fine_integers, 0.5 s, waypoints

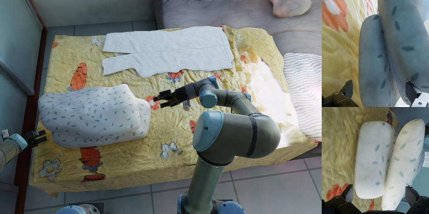R 547 -32 108, -11 89 -44, -9 43 90, 88. L 387 515 84, 51 -81 -30, 2 -35 94, 88. Camera -4 -6 1125, 46 -4 -89, -3 -100 3
54743,-3163,10812,2082,-26205,-16460,8760,38673,51489,8443,18756,3693,4988,8760

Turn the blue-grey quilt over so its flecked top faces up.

54849,-3411,12621,2100,-26244,-16458,8760,37313,52858,9879,18786,3697,4965,8756
